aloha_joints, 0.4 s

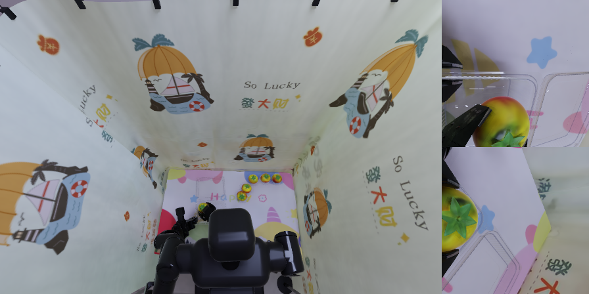R joints 11 -7 55 -98 -1 30 -10, 267 162 81, 56 59 -58, 72 -70 0, 69. L joints 47 17 10 -124 42 53 -1, 200 218 52, 43 -36 -82, 2 -91 41, 12. Camera 55 16 1454, 44 1 -90, -3 -100 -2
[0.816, 0.300, 0.168, -2.166, 0.739, 0.933, -0.024, 0.11, 0.199, -0.125, 0.958, -1.705, -0.017, 0.519, -0.177, 0.64]

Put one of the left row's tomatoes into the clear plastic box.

[0.816, 0.300, 0.168, -2.166, 0.739, 0.933, -0.024, 0.03, 0.130, -0.093, 0.995, -1.456, -0.068, 0.340, -0.195, 0.52]
